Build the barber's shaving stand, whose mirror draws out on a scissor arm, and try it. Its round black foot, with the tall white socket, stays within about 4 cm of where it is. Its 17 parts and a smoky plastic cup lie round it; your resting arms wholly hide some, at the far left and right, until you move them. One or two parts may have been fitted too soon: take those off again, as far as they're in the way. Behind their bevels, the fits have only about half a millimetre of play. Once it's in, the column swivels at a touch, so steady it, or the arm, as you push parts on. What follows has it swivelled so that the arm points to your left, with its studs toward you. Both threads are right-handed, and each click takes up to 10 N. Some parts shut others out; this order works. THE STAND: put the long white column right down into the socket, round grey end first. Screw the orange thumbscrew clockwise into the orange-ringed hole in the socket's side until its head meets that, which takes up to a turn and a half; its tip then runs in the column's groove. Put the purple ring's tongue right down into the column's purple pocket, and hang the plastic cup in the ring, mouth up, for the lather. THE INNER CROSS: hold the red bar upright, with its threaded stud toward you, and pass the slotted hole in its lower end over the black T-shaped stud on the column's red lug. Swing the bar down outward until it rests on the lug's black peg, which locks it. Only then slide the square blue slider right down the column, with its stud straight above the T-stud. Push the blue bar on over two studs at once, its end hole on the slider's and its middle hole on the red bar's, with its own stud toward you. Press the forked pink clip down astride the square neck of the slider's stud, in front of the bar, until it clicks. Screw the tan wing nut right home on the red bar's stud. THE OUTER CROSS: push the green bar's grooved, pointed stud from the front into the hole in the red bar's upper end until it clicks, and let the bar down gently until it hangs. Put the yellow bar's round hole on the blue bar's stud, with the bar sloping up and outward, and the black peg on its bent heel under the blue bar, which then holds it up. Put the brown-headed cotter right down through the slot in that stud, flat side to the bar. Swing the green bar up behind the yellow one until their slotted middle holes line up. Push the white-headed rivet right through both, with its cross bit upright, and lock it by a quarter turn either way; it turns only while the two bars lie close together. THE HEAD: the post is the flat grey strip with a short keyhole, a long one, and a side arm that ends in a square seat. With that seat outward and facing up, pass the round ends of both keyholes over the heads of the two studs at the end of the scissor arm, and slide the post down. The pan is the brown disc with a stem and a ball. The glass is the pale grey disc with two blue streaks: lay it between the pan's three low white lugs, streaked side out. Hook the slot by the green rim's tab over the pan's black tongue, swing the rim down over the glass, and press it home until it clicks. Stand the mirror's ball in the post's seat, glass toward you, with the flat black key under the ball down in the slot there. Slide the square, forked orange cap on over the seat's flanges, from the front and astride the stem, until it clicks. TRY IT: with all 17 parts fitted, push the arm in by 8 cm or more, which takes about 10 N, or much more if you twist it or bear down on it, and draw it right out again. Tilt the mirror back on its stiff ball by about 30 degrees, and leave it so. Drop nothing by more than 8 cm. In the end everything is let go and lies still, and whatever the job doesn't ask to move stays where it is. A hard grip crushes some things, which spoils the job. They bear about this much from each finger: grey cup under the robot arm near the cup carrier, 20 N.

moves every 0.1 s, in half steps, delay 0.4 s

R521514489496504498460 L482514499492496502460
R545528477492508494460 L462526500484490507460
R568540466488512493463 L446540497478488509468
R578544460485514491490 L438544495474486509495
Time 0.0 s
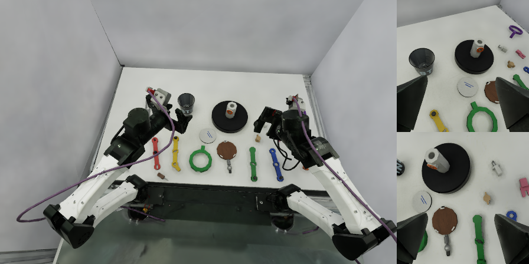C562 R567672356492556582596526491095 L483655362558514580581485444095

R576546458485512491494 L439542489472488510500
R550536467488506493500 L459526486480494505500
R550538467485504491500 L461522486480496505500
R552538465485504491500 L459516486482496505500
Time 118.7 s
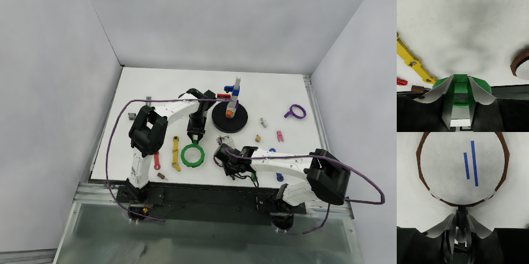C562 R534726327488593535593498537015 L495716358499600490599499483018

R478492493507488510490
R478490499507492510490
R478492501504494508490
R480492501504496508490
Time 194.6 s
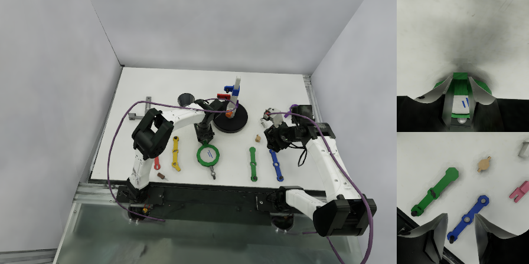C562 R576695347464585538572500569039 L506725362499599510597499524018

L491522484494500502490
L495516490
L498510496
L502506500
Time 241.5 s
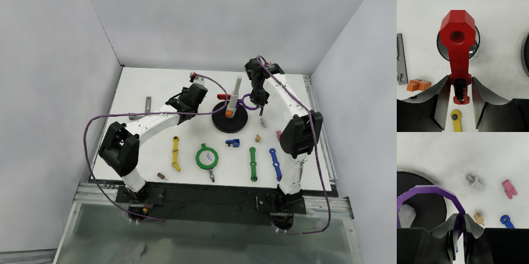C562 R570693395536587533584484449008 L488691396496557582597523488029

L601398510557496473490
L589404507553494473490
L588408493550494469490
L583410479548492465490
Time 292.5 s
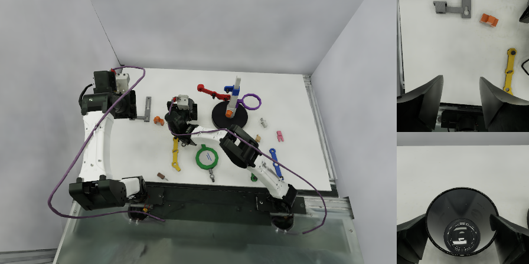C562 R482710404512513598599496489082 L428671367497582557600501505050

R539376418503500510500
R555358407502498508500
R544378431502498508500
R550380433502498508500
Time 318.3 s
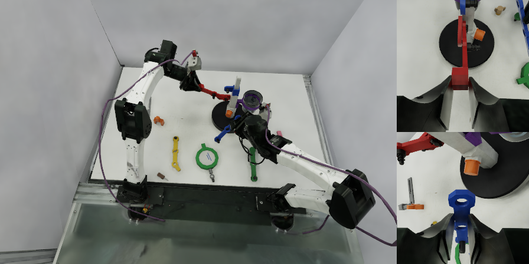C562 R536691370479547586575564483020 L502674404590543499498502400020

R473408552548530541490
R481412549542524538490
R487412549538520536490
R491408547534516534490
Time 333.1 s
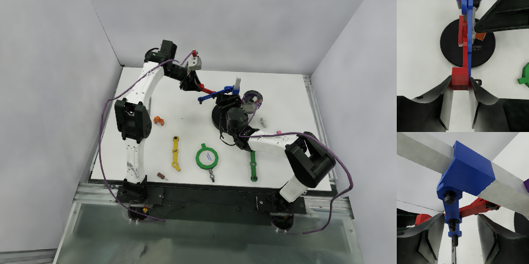C562 R525680397497507600553585495047 L502674404590543499498502400020

R562536462477492481495
R568538466473486479500
R564548468469480476500
R552560471467478476500
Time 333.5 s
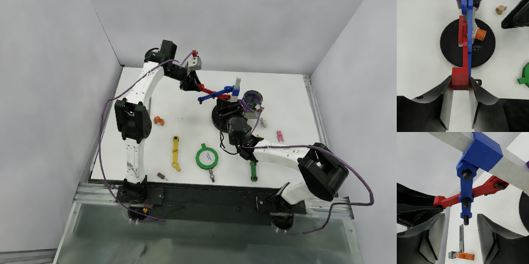C562 R525676384494505600551586499044 L502674404590543499498502400020

R554570467462474472500
R554572465458470468500
R546570467460472470500
R552570465460470468500
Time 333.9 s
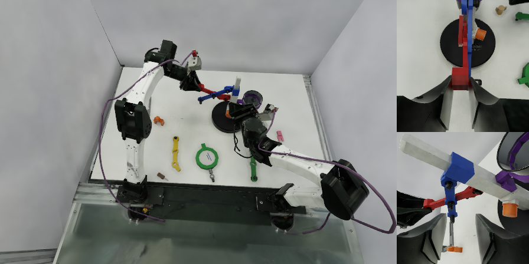C562 R538676380492513599556583493042 L502674404590543499498502400020

R550570461458466468500
R540558466462470472500
R544550467462468474500
R542540470462464474500
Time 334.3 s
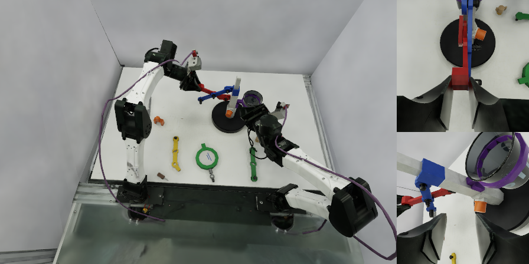C562 R549681378487528595563576487042 L502674404590543499498502400020

R533520478473470479500
R541520482471468478500
R539532480465464476500
R553540483458462472500
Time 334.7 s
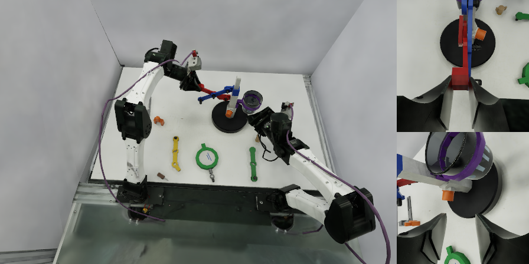C562 R559691374483547587573565480042 L502674404590543499498502400020

R565542484456462470500
R559544481456458470500
R555542481454456472500
R553542483454456472500
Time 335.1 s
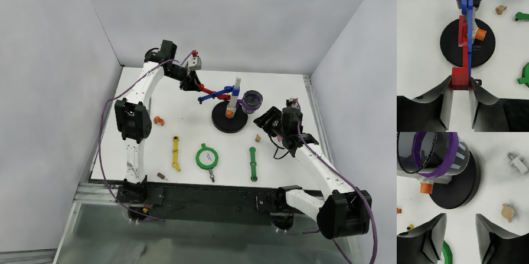C562 R568695372480560577581555478042 L502674404590543499498502400020

R553540487454458472500
R553540489454460472500
R554538491455460474500
R556538495452462473500
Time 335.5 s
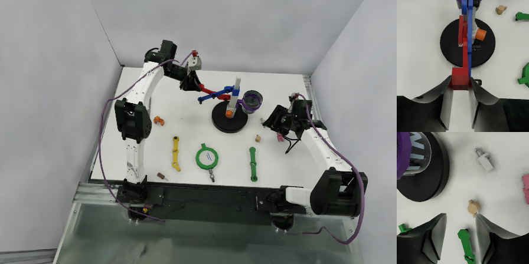C562 R580701372480577560590539479042 L502674404590543499498502400020

R558538497452464471500
R541526490463474476500
R539524488465476478500
R535518486467478480500
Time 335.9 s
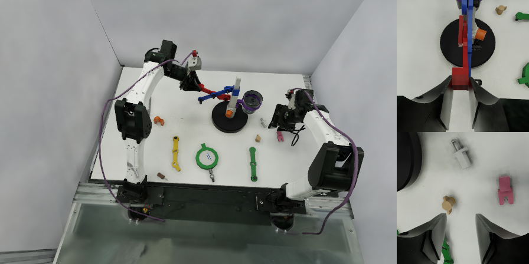C562 R588707373482590540596525489042 L502674404590543499498502400020

R536516498467480480500
R528516494473484485500
R521514489473486487500
R517508489475486489500
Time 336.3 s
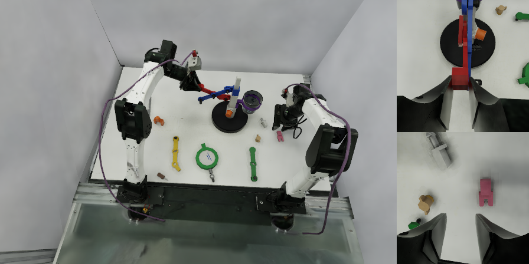C562 R595712375488596524599513498042 L502674404590543499498502400020

R516506497477488489500
R514508499477488489500
R512510493477488489500
R510508493477488489500
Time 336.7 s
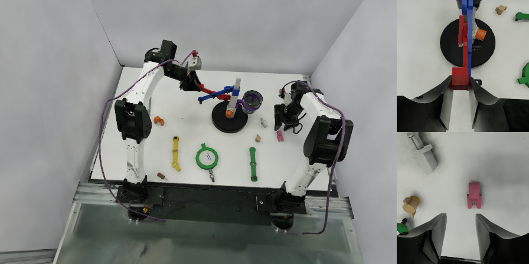C562 R598715376492599514600507503042 L502674404590543499498502400020

R508506494479488491500
R504502492482490493500
R499498488484492495500
R497496484486494497500
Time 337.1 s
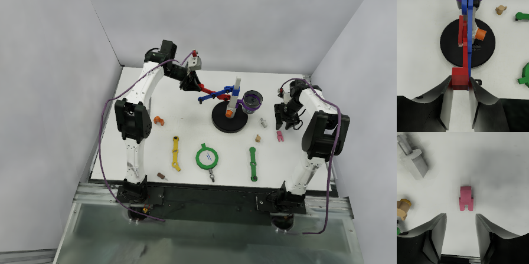C562 R601717378496600508600503506042 L502674404590543499498502400020

R495496486488494497500
R493496488488494497500
R493496488488494499500
R493498488490494499500
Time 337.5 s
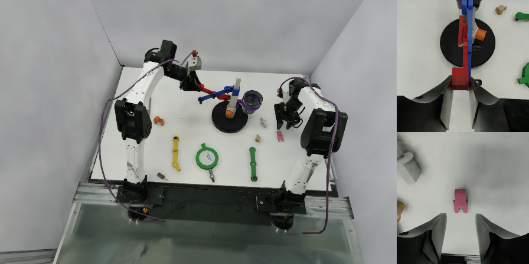C562 R603718379498600505600501508042 L502674404590543499498502400020

R495500488492496500500
R499500490
R500500494
hold
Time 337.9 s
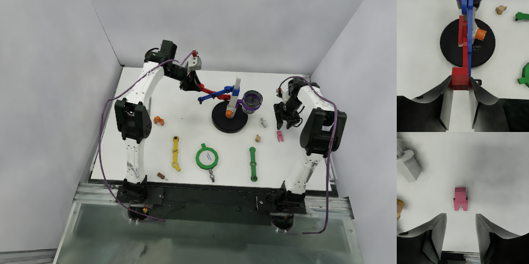C562 R602717379499600503600500509042 L502674404590543499498502400020

hold
hold
hold
hold
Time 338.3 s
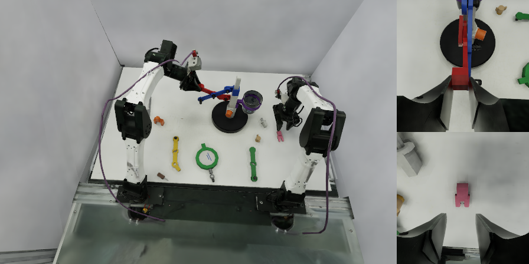C562 R602717377499600499599501511042 L502674404590543499498502400020

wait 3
R500520504
R500536504
R500548502
R500556496
R500554492
R500546494
R500534494
R500532494
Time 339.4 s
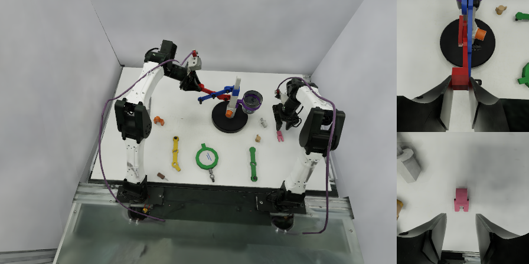C562 R602720379499600501599501511042 L502674404590543499498502400020

R500532492
R499536490
R499538488
R499532486
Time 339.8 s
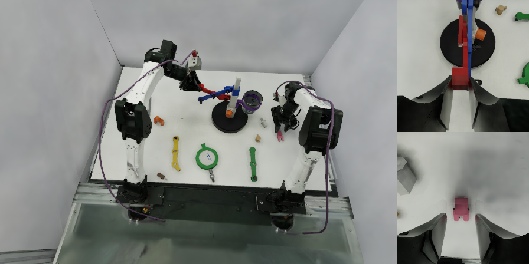C562 R602724379499600501599501511042 L502674404590543499498502400020

R499524488
R499520488
R499518488
R499516486
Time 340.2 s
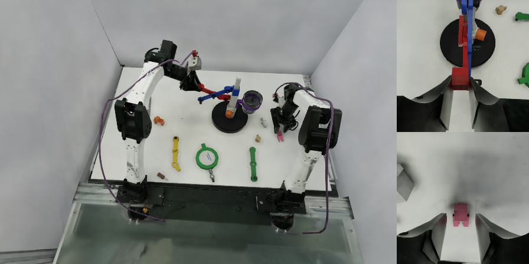C562 R602727379499600501599500511042 L502674404590543499498502400020

R499516486
R497514486
R498510492
R498504496
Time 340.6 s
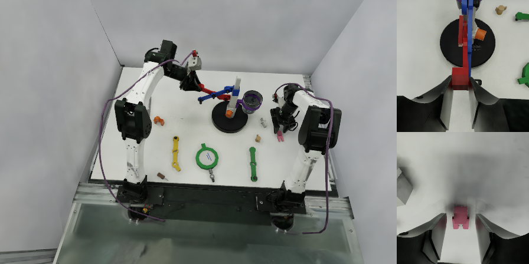C562 R602728379499600501599500511042 L502674404590543499498502400020

R500500500
hold
R500500500500502500460
R500498500500502498460
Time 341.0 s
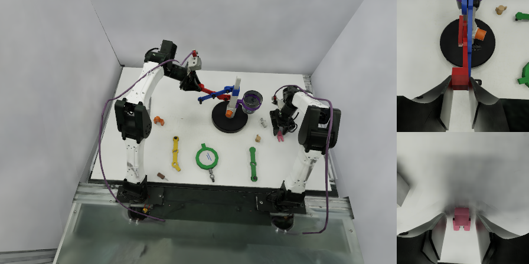C562 R602730377499600499599501511042 L502674404590543499498502400020

R500500500500502498471
R500500500500500500483
R500500500500500500483
R500500500500500500483
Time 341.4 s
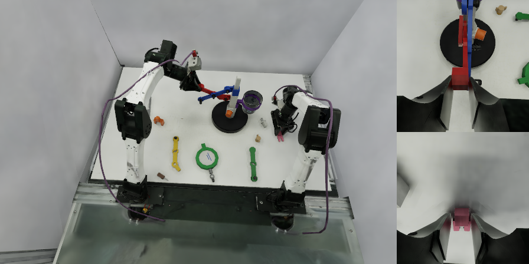C562 R602730377499600499599501511029 L502674404590543499498502400020

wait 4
R500480500
R500462500
R502430496502500500490
R504400496
R507366482518502499490
R508342463532502498490
R486338459546502499490
R468354460552504501490
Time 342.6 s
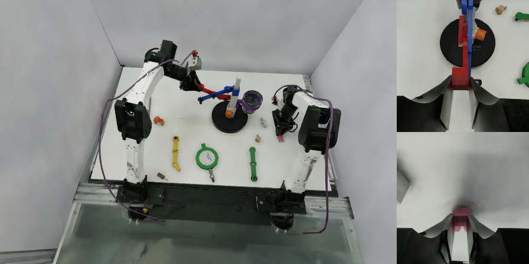C562 R602729377499600498599501511017 L502674404590543499498502400020

R445386477554504503490
R426412494552504507490
R411422513557504509490
R407420525563506509490
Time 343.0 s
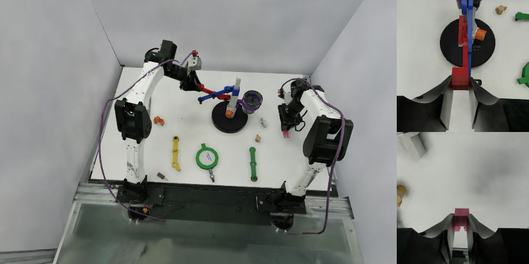C562 R602709373501599512599498511017 L502674404590543499498502400020

R408416533567508508490
R408414537569510508490
R414416543569512508490
R422420544567514508490
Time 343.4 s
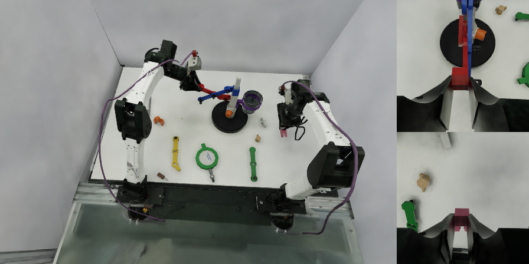C562 R591697369500594534599496510017 L502674404590543499498502400020

R444430541557516509490
R444428543557516509490
R440424545559516509490
R446428541552514507490
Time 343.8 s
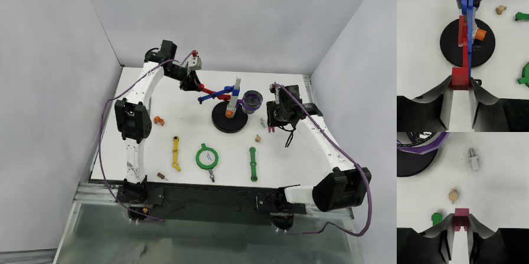C562 R576689370497582557599496511017 L502674404590543499498502400020

R440420539557514509490
R442414541559516511490
R450420537555516511490
R440416537559514513490
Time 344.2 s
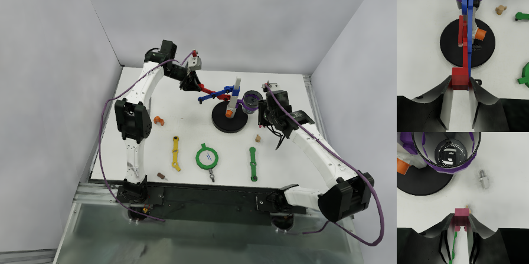C562 R565684373498569572599494509017 L502674404590543499498502400020

R440414539561516515490
R448420537555514513490
R440422537555514513490
R438422541557514513490
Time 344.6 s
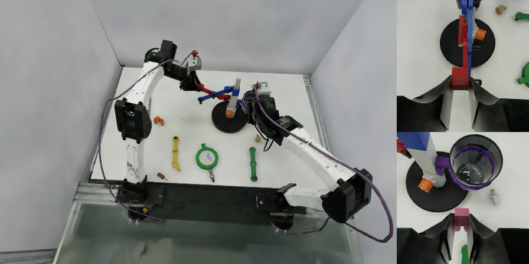C562 R555679376498555584599493507017 L502674404590543499498502400020

R454434533547514511490
R456436529543512510490
R465432526543512512490
R461432526543512512490
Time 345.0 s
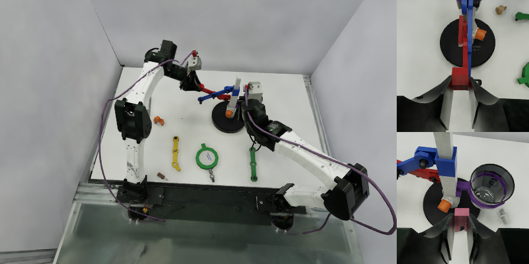C562 R545673380499536593600494504017 L502674404590543499498502400020

R455438523541508510490
R464444528535508508490
R476446531531508508490
R486448531527506509490
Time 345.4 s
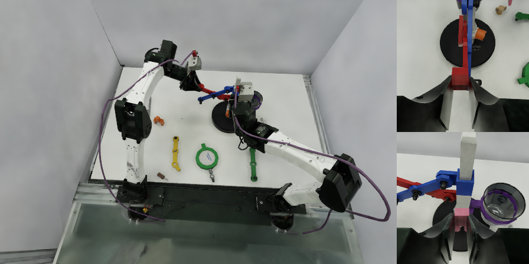C562 R538670383500522597600495501017 L502674404590543499498502400020

R492446529523504511490
R497444526519504511490
R499444526517502511490
R502444528515502511490
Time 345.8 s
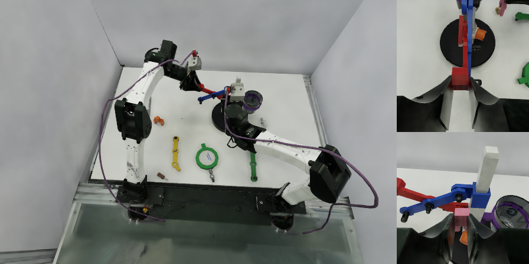C562 R531668387502510600600494499017 L502674404590543499498502400020

R502444532515502511490
R500444532515502511490
R497446526513500511490
R495448520513500511490
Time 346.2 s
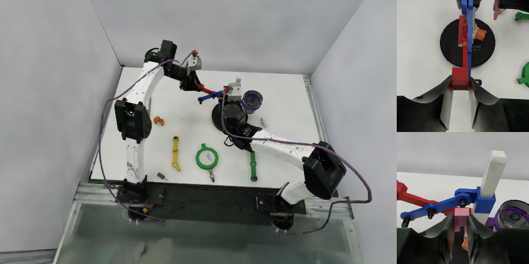C562 R529668390503507600600494498017 L502674404590543499498502400020

R495448514513498511490
R495450512513498511490
R497452512513498509490
R497452512513498509490
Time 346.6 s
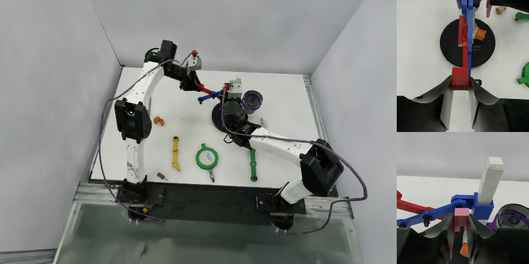C562 R530668393505506600600494496017 L502674404590543499498502400020

R497456510511498509490
R496468506508498508490
R498484502
R500496500
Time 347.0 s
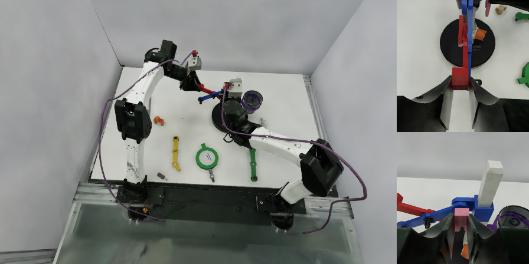C562 R530666393504505600600495496017 L502674404590543499498502400020

hold
hold
hold
hold
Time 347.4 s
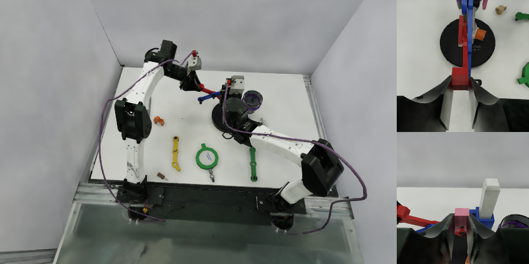C562 R529661395504501600600500496017 L502674404590543499498502400020

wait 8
R502502504
R502502508
R503502512
R501500516
R497500518500500498490
R493500520
R491500517
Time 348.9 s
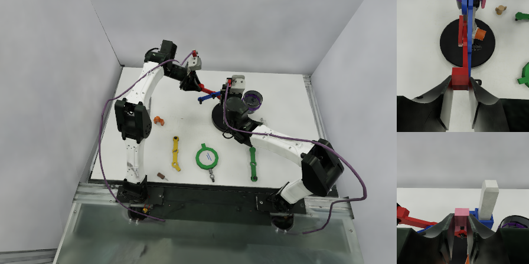C562 R530661395504500600600500496017 L502674404590543499498502400020

R491500515
R493500514
R493500514
R493500514
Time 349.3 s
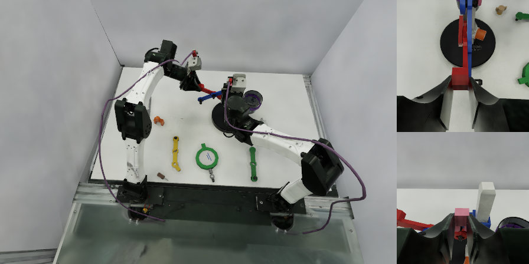C562 R531661396504500600600499496017 L502674404590543499498503400020

R493500514
R493502512
R495502510
R495502510
R498504506
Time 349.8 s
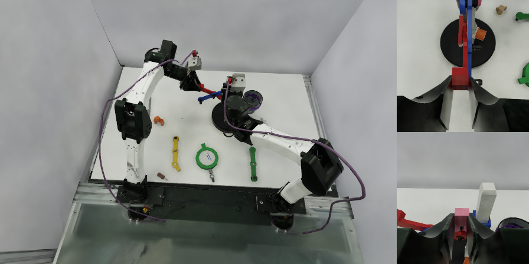C562 R531661397504501600600498496017 L502674404590543499498503400020

hold
hold
R502498498
hold
